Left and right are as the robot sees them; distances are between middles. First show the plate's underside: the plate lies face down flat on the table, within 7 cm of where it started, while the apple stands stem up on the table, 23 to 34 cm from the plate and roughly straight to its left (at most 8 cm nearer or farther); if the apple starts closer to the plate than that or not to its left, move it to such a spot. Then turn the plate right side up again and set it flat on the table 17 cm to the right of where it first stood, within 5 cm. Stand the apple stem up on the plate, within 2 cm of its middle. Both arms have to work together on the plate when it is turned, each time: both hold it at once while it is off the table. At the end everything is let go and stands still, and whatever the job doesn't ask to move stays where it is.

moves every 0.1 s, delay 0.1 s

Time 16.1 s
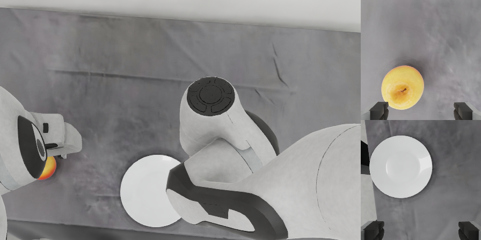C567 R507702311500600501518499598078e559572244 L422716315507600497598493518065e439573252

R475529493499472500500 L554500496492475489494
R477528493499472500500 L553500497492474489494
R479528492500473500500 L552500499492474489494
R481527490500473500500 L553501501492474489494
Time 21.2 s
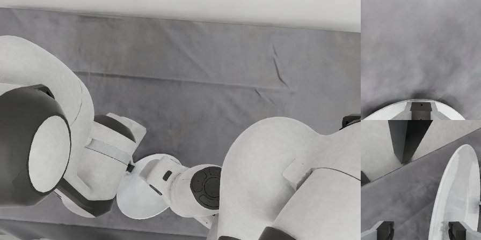C567 R494727295478596515420473554057e535583260 L467736316541591499552478582000e445586278

L501499500500500500505
L501498499500500500505
L501498499500500500505
L501499498499500500505
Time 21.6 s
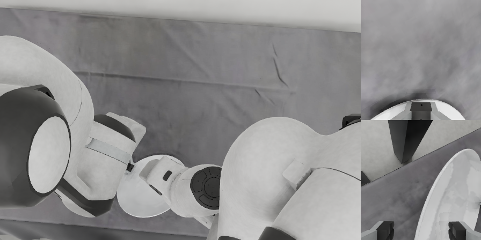C567 R494727295478596515420473554057e535583260 L467736316541591499552477582000e445585278

L502499498499500500505
L502499498499500500505
L502499498499499500505
R499498500497501503495 L502501498
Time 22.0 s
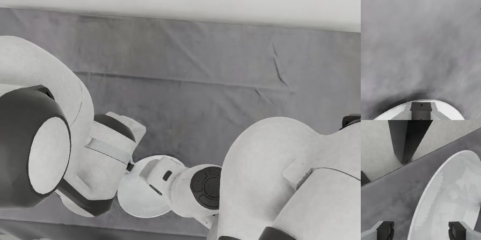C567 R494727295478596515420473554057e536583261 L467736316540591499553477582000e445585278

R499496500494502506495 L502503498
R498494502491504508500 L502505498
R499492505490505509500 L502507498
R499493505493505507493 L502508498
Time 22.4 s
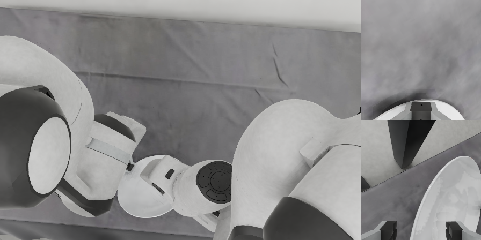C567 R494726294473596509421473556051e540583266 L467736316540592499553477582000e445585278

R498496504496504504495 L502510498
R496499501497502501491 L502510498
R492501497498501500495 L502510498
R493501498498501500491 L502510498
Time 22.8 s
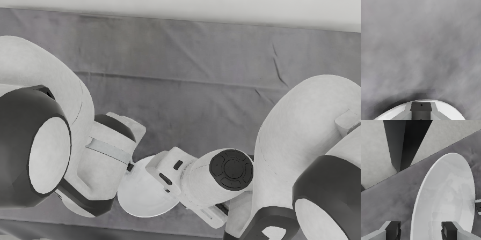C567 R495724295469595506424471559036e547583271 L467736316540592500553477582000e445585278

R496502500499501500496 L502509498
R497502501499501500491 L503509498
R499502501 L503509498
R500502501499501500496 L503509498
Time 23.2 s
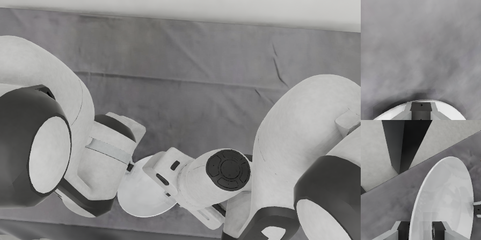C567 R494724295469595505425472559023e547583271 L467736316540592500552478582000e445586278

R500502500499500500495 L503509498
R500502500500500500494 L503509498
L503509498
L503509498
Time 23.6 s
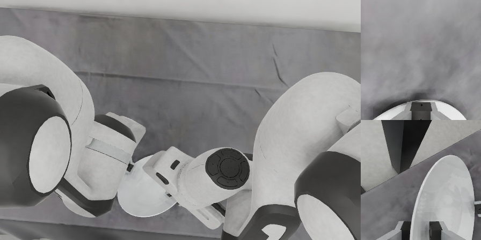C567 R494724295469595505425472560015e547584271 L466736316540592500552478582000e445586278

L503509498
R500500499500500500495 L503509498
R500500499500500500495 L503509498
R500498500500500500495 L502504498
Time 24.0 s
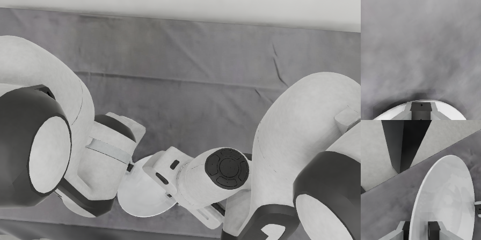C567 R493724295469595505425472560013e547584272 L466736316540592500552478582000e445586278

R500496500500500500506 L501500498
R498491502498501501500 L498486499
R497486504497502502500 L495472499
R497482508496503503500 L492458498497495497507
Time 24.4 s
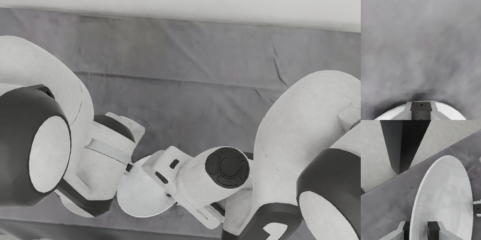C567 R493724295468595504426472561013e550584272 L465736316539592499553478582000e445585277

R498480511496504504500 L492445497496490496507
R499483511497504504506 L493444495496488495507
R497480516494506507500 L492442492494484495510
R494477519491509510506e578520525 L491442489492480494510
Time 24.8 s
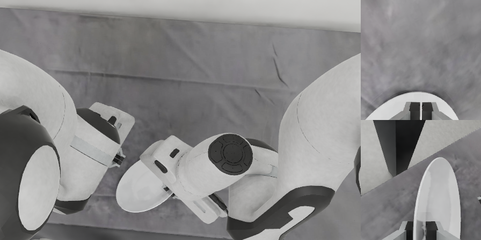C567 R491718298464593502429471564009e563584276 L461726318540591499547480586004e445579266

R492475525489511513500e587529528 L489441488490477493512
R492473530487514515506e589536528 L487440488489475493507
R494481524489510512506 L490454488492481495505
R494485521485507508506 L493457487492481495508
